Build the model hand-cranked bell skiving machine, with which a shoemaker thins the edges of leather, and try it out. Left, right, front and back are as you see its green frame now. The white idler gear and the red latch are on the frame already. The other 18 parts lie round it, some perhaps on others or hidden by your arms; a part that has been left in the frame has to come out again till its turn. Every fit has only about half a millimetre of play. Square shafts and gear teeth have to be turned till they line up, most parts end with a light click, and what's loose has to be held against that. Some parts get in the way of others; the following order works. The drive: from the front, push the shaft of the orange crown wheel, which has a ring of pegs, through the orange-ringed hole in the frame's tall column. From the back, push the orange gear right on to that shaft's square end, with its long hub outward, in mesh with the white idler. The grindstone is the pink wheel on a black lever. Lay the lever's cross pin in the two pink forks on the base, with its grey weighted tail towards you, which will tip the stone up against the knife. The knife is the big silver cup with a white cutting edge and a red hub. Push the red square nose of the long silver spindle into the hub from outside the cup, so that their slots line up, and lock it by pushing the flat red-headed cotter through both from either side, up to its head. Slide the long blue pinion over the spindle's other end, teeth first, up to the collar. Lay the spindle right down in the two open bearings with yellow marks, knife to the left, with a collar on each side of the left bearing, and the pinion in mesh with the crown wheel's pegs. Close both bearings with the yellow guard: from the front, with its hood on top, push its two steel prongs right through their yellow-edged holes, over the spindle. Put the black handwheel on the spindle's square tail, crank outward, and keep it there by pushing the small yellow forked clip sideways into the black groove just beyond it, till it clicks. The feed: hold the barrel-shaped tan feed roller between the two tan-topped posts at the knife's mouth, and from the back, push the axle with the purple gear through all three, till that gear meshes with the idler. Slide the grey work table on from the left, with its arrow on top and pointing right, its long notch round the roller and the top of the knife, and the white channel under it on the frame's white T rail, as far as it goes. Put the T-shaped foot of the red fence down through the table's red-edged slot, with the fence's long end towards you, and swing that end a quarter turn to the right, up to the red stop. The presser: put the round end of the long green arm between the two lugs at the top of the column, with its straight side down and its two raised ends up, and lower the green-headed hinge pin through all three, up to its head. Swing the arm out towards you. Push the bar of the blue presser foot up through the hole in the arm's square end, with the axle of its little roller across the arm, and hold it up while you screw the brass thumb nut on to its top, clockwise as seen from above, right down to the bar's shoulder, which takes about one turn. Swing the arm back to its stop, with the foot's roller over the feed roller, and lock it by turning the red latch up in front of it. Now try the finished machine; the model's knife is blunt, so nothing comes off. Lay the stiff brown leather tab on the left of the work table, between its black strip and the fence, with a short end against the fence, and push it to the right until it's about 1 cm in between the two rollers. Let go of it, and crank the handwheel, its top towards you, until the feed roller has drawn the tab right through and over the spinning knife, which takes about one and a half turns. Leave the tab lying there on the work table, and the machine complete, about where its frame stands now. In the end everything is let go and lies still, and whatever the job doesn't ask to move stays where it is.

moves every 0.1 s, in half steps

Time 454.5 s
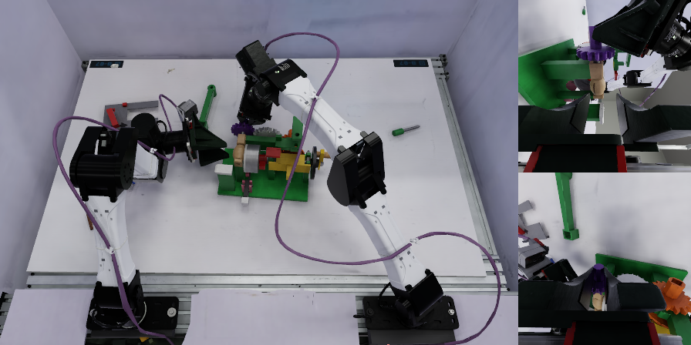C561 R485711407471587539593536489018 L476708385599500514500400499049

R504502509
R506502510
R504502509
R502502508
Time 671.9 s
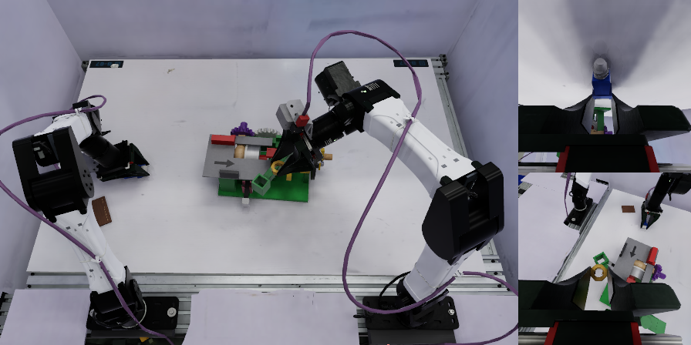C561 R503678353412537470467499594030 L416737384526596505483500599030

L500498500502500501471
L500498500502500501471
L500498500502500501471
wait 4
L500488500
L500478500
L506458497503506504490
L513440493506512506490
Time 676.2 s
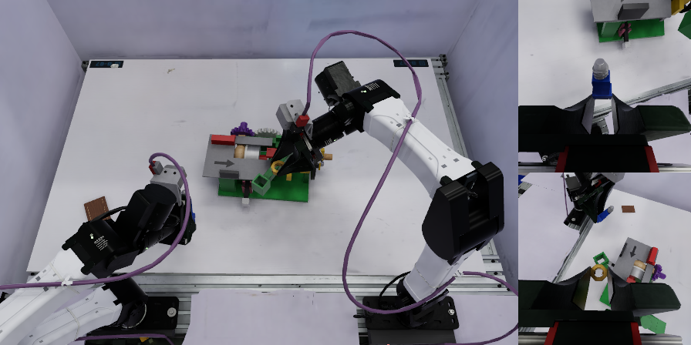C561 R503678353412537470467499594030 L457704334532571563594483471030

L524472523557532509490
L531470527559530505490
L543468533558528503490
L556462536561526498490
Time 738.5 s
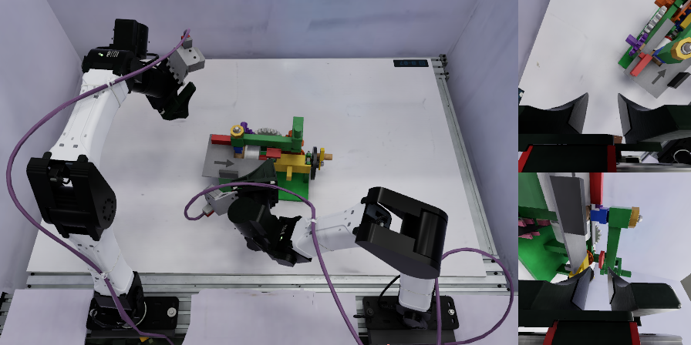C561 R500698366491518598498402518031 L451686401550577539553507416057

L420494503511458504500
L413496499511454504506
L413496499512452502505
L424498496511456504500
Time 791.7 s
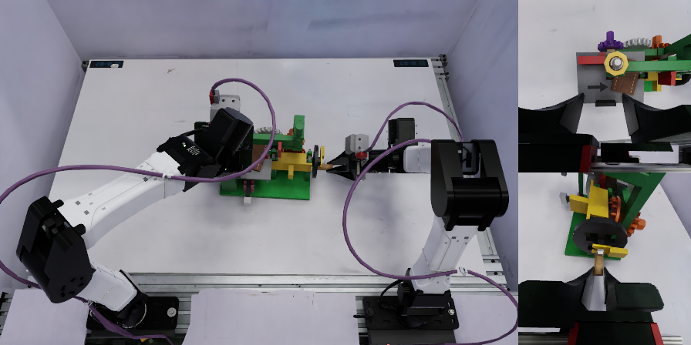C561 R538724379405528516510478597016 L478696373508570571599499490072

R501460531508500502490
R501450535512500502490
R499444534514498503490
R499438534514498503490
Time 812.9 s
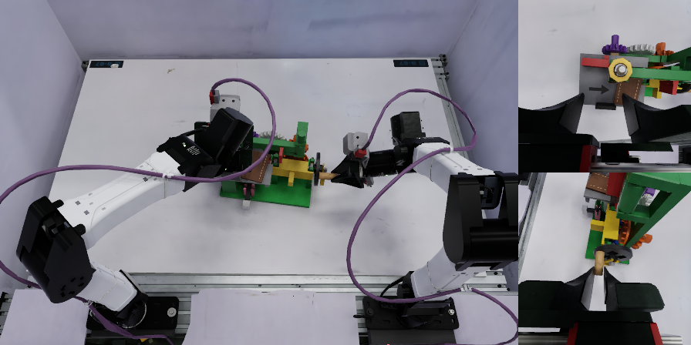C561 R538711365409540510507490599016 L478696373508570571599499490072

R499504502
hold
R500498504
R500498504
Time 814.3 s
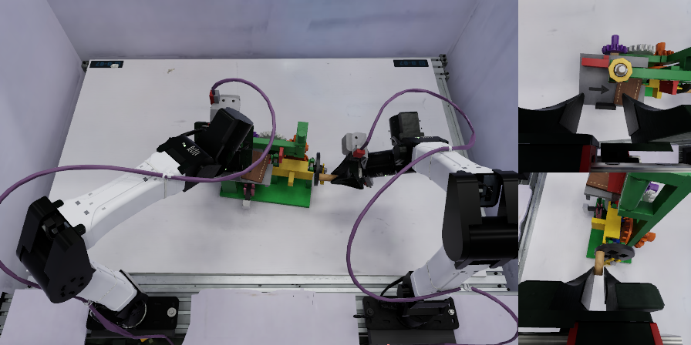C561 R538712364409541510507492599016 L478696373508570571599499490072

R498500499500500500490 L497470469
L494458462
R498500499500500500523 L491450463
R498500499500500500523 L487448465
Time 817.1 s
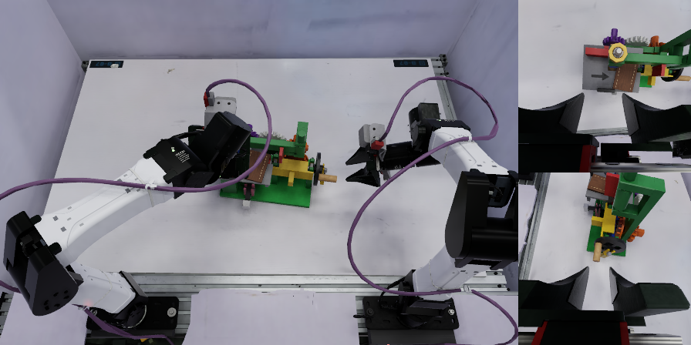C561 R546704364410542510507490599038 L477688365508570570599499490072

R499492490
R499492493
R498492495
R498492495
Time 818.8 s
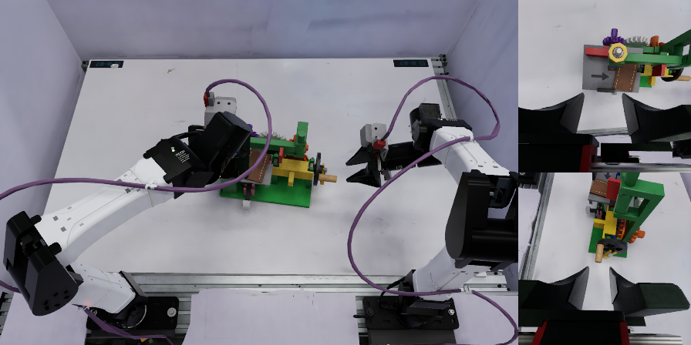C561 R546703364409541510507491599038 L477688365508570570599499490072

hold
hold
hold
hold
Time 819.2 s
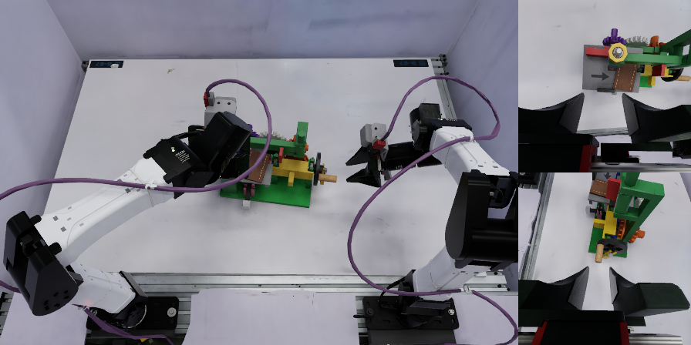C561 R546703364409541510507491599038 L477688365508570570599499490072

done
